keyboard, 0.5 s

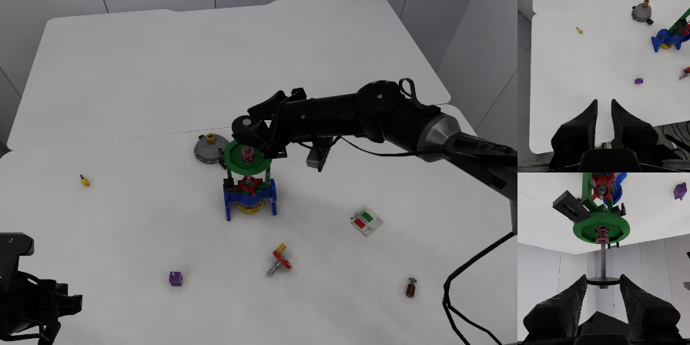R -15 437 429, -80 48 35, -40 -1 -92, 51. L -294 513 175, -1 87 50, 100 0 1, 20. Camera 688, 0 80 60, 100 0 0

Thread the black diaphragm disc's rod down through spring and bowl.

R> f11 x40
